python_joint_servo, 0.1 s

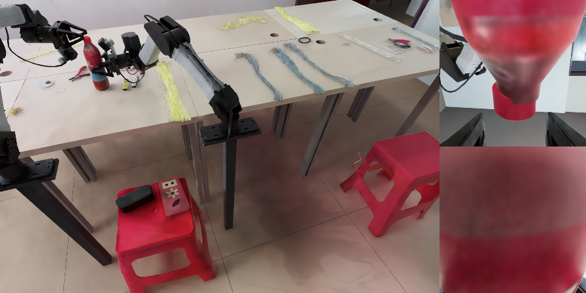R joints 32 148 100 44 -62 -4, 433 105 97, -7 100 -5, 100 7 0, 59. L joints -9 133 120 -69 85 -97, 433 106 228, -14 -99 -8, 99 -14 2, 46. Camera -605 -137 597, 66 -18 -73, -28 -96 -2
right.servo_j([0.561, 2.589, 1.739, 0.761, -1.083, -0.076])
right.gripper.move(0.059)
left.servo_j([-0.151, 2.314, 2.092, -1.212, 1.490, -1.686])
left.gripper.move(0.046)

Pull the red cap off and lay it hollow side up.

right.servo_j([0.560, 2.620, 1.728, 0.709, -1.100, -0.070])
right.gripper.move(0.020)
left.servo_j([-0.164, 2.346, 2.109, -1.207, 1.487, -1.702])
left.gripper.move(0.001)
